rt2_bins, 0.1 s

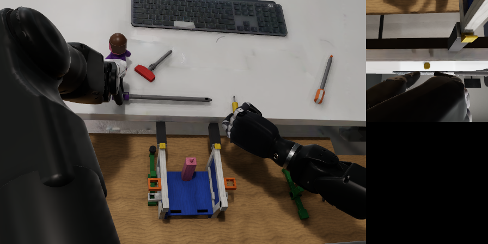R 524 -40 24, 86 1 -52, -1 100 0, 23, tips -22 93 166, -23 137 174, -27 102 120, -46 104 116, -64 103 111. L 555 217 26, 0 -24 -97, 100 8 -2, 16, tips -5 95 163, -4 134 173, 7 99 121, 26 105 118, 44 109 116. Camera 8 192 713, 57 -13 -81, -2 -99 14

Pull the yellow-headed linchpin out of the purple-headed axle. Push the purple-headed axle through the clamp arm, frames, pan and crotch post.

0 128 128 128 128 128 128 176 128 128 128 128 128 128 128 128 128 128 128 128 128 128 128 129 128 130 128 128 128 255 128 128 128 128 128 128 128 128 128 128 128 128 128 128 128
